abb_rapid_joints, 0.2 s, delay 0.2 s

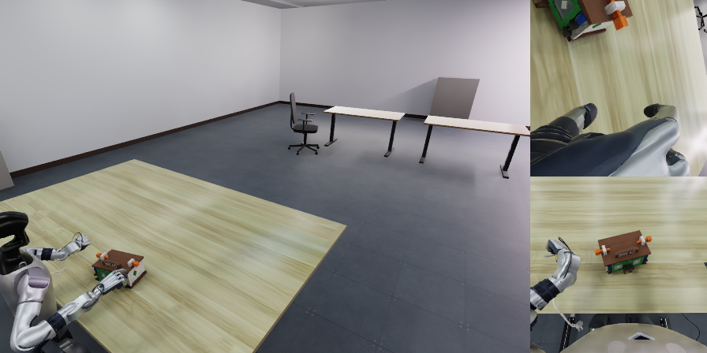R joints 39 -47 -20 -41 -34 8 -16, 243 -251 215, 73 29 -62, 68 -20 70, 42, tips -2 68 136, 0 125 134, -12 81 87, -26 81 86, -39 85 77. L joints -26 47 -48 3 96 39 -64, 311 295 101, -11 65 -75, 97 22 4, 37, tips 1 73 135, 0 124 135, 12 82 88, 27 82 88, 40 85 79. Camera -206 -1270 1109, 76 50 -41, 55 -84 0
T_ROB_R: MoveAbsJ [39.2,-47.1,-19.6,-40.5,-33.6,7.7,-16.0], vmax, fine, tool0;
T_ROB_R: g_MoveTo 42.4;
T_ROB_R: Set_thumb [-2.0,68.3,136.2];
T_ROB_R: Set_index [0.1,124.7,133.7];
T_ROB_R: Set_middle [-11.5,80.7,86.5];
T_ROB_R: Set_ring [-26.4,81.3,85.7];
T_ROB_R: Set_little [-39.3,84.9,76.8];
T_ROB_L: MoveAbsJ [-25.9,47.4,-48.1,3.1,96.2,38.8,-63.6], vmax, fine, tool0;
T_ROB_L: g_MoveTo 36.5;
T_ROB_L: Set_thumb [0.8,72.5,135.0];
T_ROB_L: Set_index [0.2,123.7,134.9];
T_ROB_L: Set_middle [11.7,81.7,88.0];
T_ROB_L: Set_ring [26.8,82.0,88.0];
T_ROB_L: Set_little [40.1,85.5,79.3];

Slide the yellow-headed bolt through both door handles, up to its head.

T_ROB_R: g_MoveTo 44.4;
T_ROB_R: Set_thumb [-2.2,69.0,136.1];
T_ROB_R: Set_index [0.0,124.2,133.7];
T_ROB_L: MoveAbsJ [-16.2,61.9,-38.5,-26.2,79.2,43.2,-60.9], vmax, fine, tool0;
T_ROB_L: g_MoveTo 0.0;
T_ROB_L: Set_thumb [0.8,72.4,135.0];
T_ROB_L: Set_middle [11.7,81.7,87.9];
T_ROB_L: Set_ring [26.8,82.0,88.1];
